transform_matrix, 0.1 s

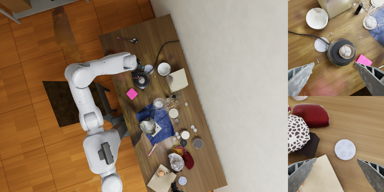R 389 -545 97, 46 11 -88, 20 -98 -1, 82. L 360 434 244, 23 -12 -97, -45 -89 0, 81. Camera 324 181 1450, 2 5 -100, 95 -31 0
right matrix: 0.861 0.205 0.465 0.389 0.176 -0.979 0.106 -0.545 0.476 -0.009 -0.879 0.097; gripper: 0.082
left matrix: 0.861 -0.454 0.229 0.360 -0.439 -0.891 -0.115 0.434 0.256 -0.001 -0.967 0.244; gripper: 0.081

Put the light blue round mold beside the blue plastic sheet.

right matrix: 0.883 0.197 0.426 0.399 0.176 -0.980 0.088 -0.553 0.435 -0.002 -0.900 0.081
left matrix: 0.861 -0.453 0.230 0.360 -0.438 -0.891 -0.116 0.434 0.257 -0.001 -0.966 0.244; gripper: 0.082
